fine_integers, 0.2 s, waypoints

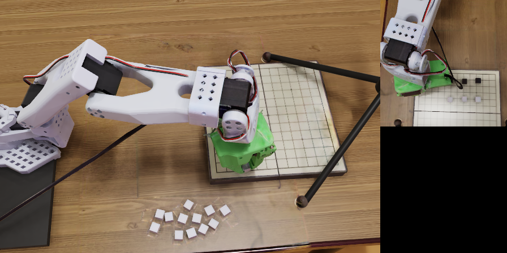R 286 -79 49, 18 -6 -98, -97 -20 -17, 10. Camera 190 -262 526, 4 45 -89, 100 -8 0
28570,-7902,4866,-23618,19414,-2703,960

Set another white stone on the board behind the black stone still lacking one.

29446,-6002,4827,-22745,20033,-2851,0
